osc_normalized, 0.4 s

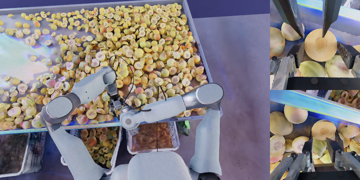R 387 111 466, 38 17 -91, -32 95 4, 28. L 394 129 429, -54 -17 -82, -31 95 0, 61. Camera 76 51 1461, 43 -3 -90, -8 -100 -1

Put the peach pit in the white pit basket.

[0.003, 0.054, -0.036, -0.035, -0.011, 0.020, 0.46, 0.000, 0.000, 0.000, -0.002, 0.002, 0.005, -0.07]
